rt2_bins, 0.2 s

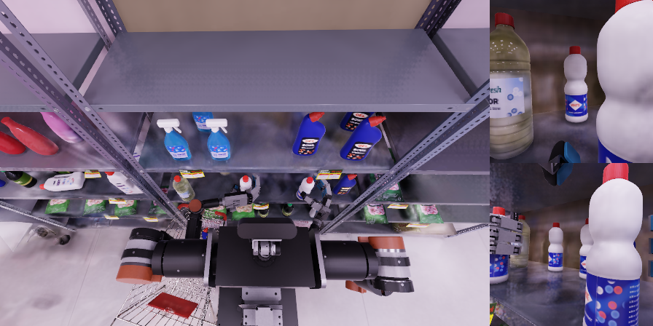R 358 -247 158, 56 83 7, -73 45 51, 121, tips -102 -41 148, -150 -182 138, -122 -201 135, -93 -218 133. L 422 93 88, 99 8 -12, 13 -87 47, 83, tips -102 52 143, -122 151 144, -94 168 142, -64 179 139. Camera -104 43 1227, 50 3 -86, 1 -100 -2

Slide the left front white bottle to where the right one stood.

0 91 122 128 128 129 128 17 128 130 129 124 122 125 124 122 125 124 122 125 142 126 133 132 123 146 162 129 133 126 138 112 126 138 111 126 137 111 124
